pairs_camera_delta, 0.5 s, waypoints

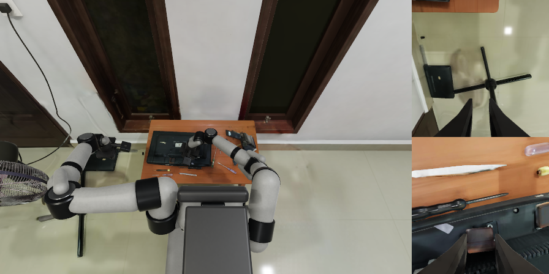R -105 123 1281, -24 67 70, -96 -28 -6, 28. L -445 92 1091, -1 54 84, 0 84 -54, 17. Camera 1191, 1 -54 -84

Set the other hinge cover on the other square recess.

R: position x=-3 y=+1 z=-1 rotation rx=-0.1 ry=-0.4 rz=+0.2 grip=+15 | L: rotation rx=+0.1 ry=-0.1 rz=+0.0 grip=+1
